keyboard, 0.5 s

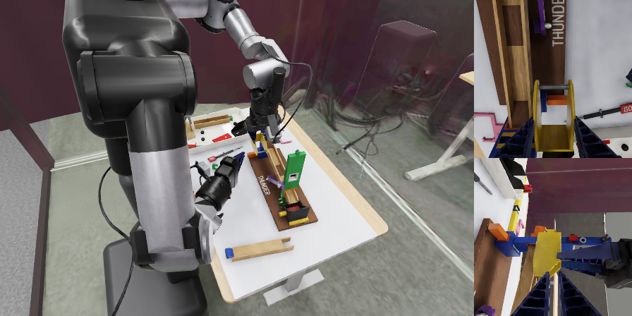R 16 678 661, 38 8 92, 4 -100 7, 12. L 81 669 726, 0 100 1, -96 0 -27, 42. Camera 821, 0 72 69, 100 0 0

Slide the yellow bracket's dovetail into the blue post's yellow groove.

R> x1 L> d8 w2 x42
